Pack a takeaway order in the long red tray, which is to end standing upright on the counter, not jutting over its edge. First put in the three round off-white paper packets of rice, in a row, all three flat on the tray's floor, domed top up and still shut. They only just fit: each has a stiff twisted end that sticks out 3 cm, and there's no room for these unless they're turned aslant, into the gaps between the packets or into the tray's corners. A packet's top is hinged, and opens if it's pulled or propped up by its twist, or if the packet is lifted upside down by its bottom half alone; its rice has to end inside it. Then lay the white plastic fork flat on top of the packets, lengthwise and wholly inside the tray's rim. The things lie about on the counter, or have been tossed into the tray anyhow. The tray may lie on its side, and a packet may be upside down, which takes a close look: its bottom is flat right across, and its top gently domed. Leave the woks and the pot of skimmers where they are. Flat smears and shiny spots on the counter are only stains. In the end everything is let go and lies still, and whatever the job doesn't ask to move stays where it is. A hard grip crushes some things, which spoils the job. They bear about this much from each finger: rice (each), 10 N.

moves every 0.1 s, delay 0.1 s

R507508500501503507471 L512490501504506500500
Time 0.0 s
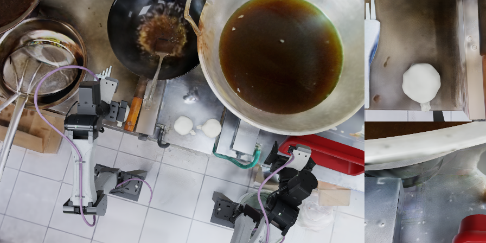C583 R589772264523554581596499474090 L441775304511590543596501473090

R514517501501506513471 L524481501508512499500
R513518501502506514485 L525478502509512499500
R514518503504507517500 L529473502511514499500
R515515503506508519500 L532470501512516499500
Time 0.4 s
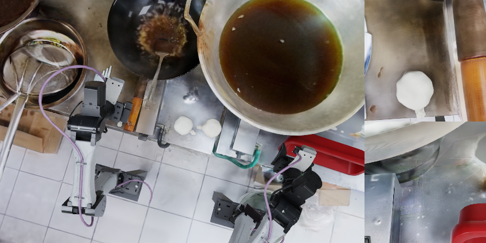C583 R594779264522558579594510467061 L448772304516587546593502463090

R513508503507507515500 L527474500511515499500
R515509503507508517500 L531477500511517499500
R517512504508509519500 L536481500510519500500
R514509503506507515500 L531483499508516500500
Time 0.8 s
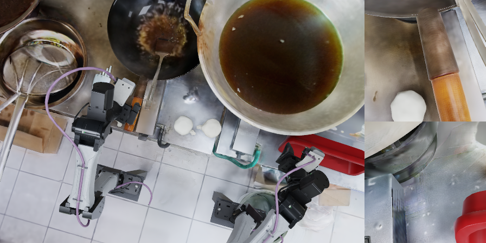C583 R600783263521558579586527457061 L458767304524584549585506448090

R516512502507508516500 L533488500507518501500
R518510502508509517500 L535496501505519503500
R524514499508513520500 L543506500503523505500
R526517498508514522500 L545510500502524507500
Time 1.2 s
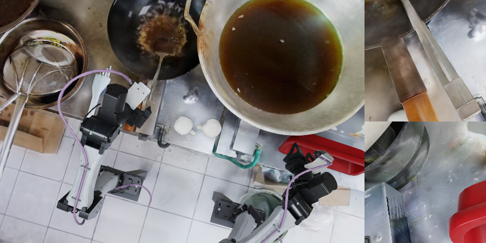C583 R607789262521559578574543449061 L469766302532583547573510432090

R516510500507509516500 L530506502503517505500
R516508499508509515500 L528508501503516505500
R517508498509510515500 L530510500503517506500
R516508498508509514500 L528511500502515506500
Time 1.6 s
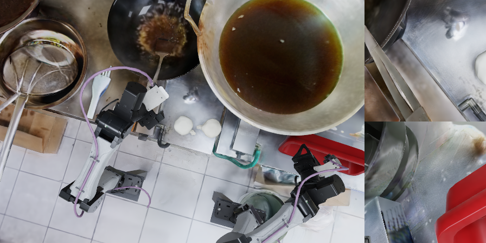C583 R614793261521558579559557443061 L480770301535585540558514420090

R516511497507509515500 L530517500501515507500
R517510497508509515500 L530519499501515507500
R516509496507509514500 L529518498502515507500
R516510495507509514500 L528524497500514508500
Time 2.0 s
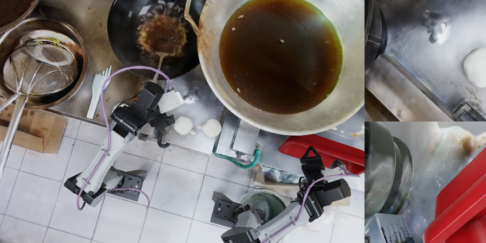C583 R620798259522558579543567439061 L490775300536587533542516411090

R515509495508509514500 L526530497499513509500
R517511494508510514500 L526535495498513510500
R517512493508510514500 L522541494496511510500
R517511493509509514500 L517543493495509510500
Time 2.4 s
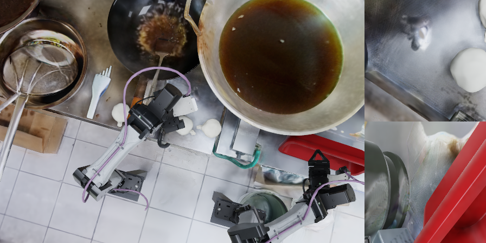C583 R626802256523557579526575439061 L499785298532591525528516405090

R517510493509509514500 L513545493494506510500
R511506496507506510500 L509532495496504507500
R510507496507506510500 L506533494494503507500
R511507494508507510500 L503535493493501508500
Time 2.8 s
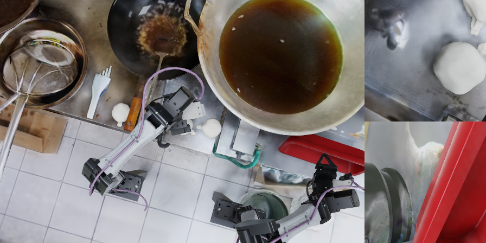C583 R631805253524555580512580441061 L502796296526595518523512403090

R514510491509508512500 L503542491492501510500
R511509494507506510500 L502537491492501509500
R509507496507505509500 L500532491493500507500
R507504497507504507500 L499525493495499506500
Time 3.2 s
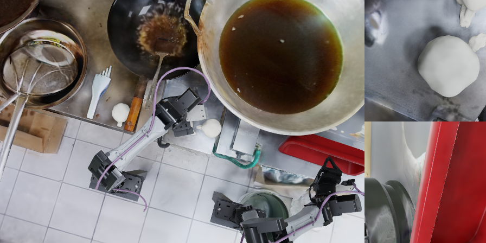C583 R635809250526553580498584445061 L503807294518598510520506402090

R507504496506504507500 L499524492495499506500
R506505496505503507500 L499523492495499506500
R505504497505503506500 L498522492495499505500
R504503498505502505500 L497518493496499505500
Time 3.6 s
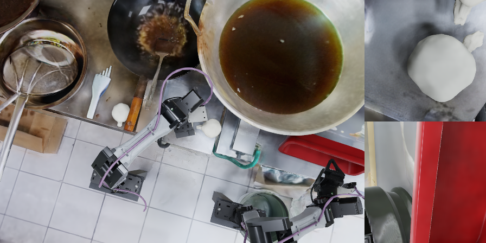C583 R638811249527552581490585448061 L504813292515599507520504402090

R503501499504502503500 L497516493496499505500
R502502499504501503500 L498515493496499505500
R502503499504501504500 L497516493496499505500
R502504498503501504500 L496516493496499505500
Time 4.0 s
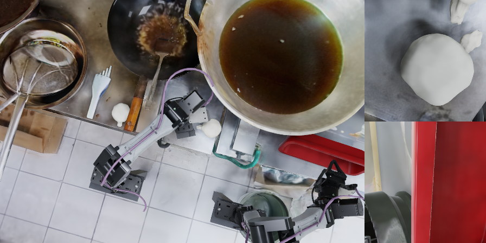C583 R639811248528551582487586451061 L504816292513599505520502402090

R501503498503501504500 L496513494496499504500
R500501500503500502500 L496510494497500504500
R499501500502499502500 L496508495497500503500
R499501501 L496507495497500503500
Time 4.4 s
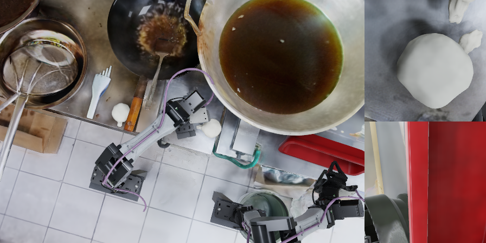C583 R640811248528550582485586452061 L504817291512599504520501402090

L496507495497500503500
L495507495498500503500
L495506495498500503500
L497504496
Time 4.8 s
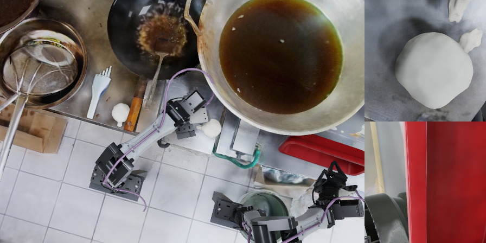C583 R639812248527550582484587452061 L503819291510599503520501402090

L499502498
hold
hold
hold
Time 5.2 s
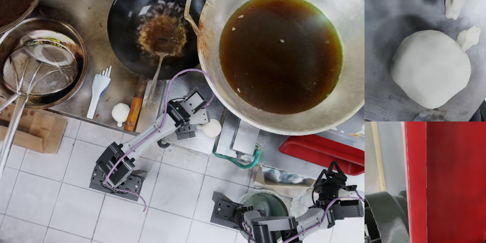C583 R639812248526550583484587453061 L504819290510599502520500402090

hold
R501499500
R505506512
R509513524
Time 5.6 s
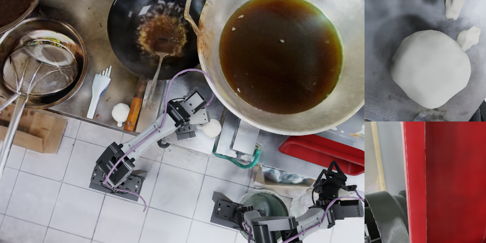C583 R639812248526550583483587453061 L504819290510599502520500402090

R510513522
R511512524
R513509521500504496500
R513509522500503496500
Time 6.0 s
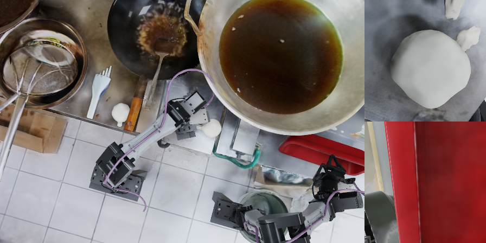C583 R641817255523550583483587453061 L504819290510599502520500402090

R511508518500503497500
R511507514499504497500
R510505512499504497500
R509504512499503497500
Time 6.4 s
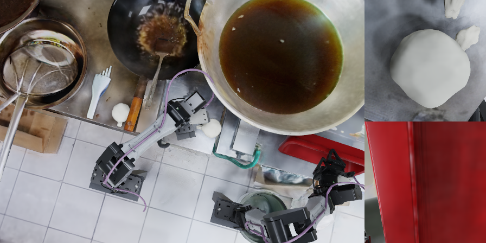C583 R642820260524550583483587453061 L504819290510600502520500402090

R509503510500503497500
R509502509500503497500
R509501510500503497500
R508501511499502497500
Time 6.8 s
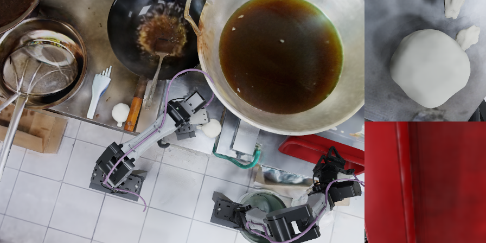C583 R643822262524550583483587453061 L503819290510600502520500402090

R507501510499502497500
R507500507499502497500
R506500505500502498500
R505499503500502498494
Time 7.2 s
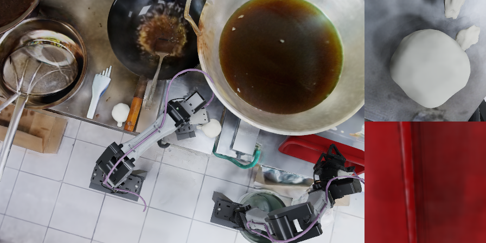C583 R644823264524550583483587453061 L503819290510600502520500402090

R504499503500502498494
R504499503500502498488
R504499503499502498488
R503500503499502498488
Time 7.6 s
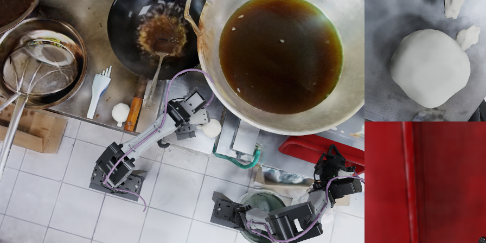C583 R645823264525550583483587453045 L503819290510600502520500402090

R502500502499501499488
R501500500500501499488
R501501499500501500488
R500501499500500500488
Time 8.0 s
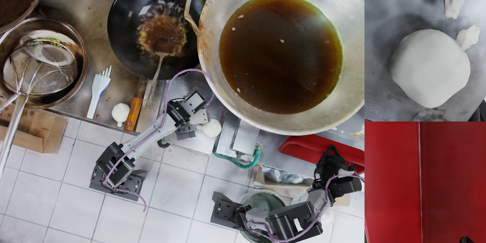C583 R645822265527550583484587453030 L503819290510600502520500402090

R499501499500500500488
R498502499500500501488
R498504498499500501490
R498504498499500501494
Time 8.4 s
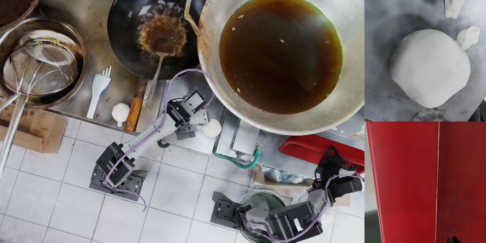C583 R646822265527549583485587454019 L503819290510600502520500402090

R498504498499500501494
R498504499499500501494
R498503498499500501504
R498503499
R498503499
R498503499
R498503499
R498503499
R498503499
R497503499
R498503499
R498503499
R498503499
R497503499
R500497503492500504500
R502491507484500506500
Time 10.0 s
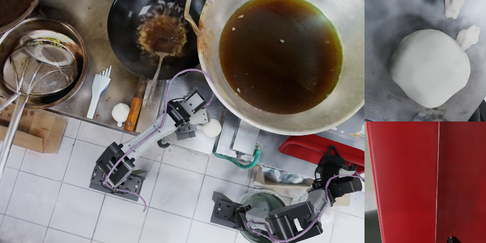C583 R646822265527550583485587453019 L503819290510600502520500402090

R503490507477499508500
R503491505475499509500
R504494501475499508500
R504498499475498507500
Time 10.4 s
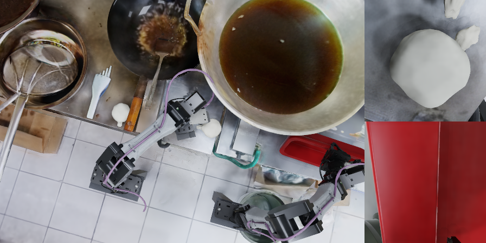C583 R647820268522568570478573435019 L503819290510600502520500402090

R502501498474498507500
R502501497475498506500
R503501496475498506500
R503502495475498506500
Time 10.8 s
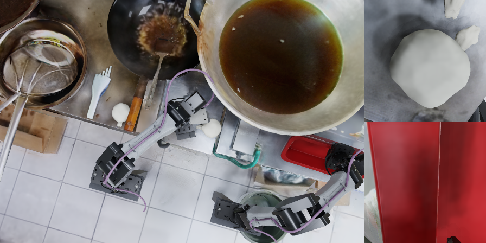C583 R648823267513586549474551418019 L503819290510600502520500402090

R503504494475498506500
R501506494475498506500
R500508493474498506500
R500509493474498505500
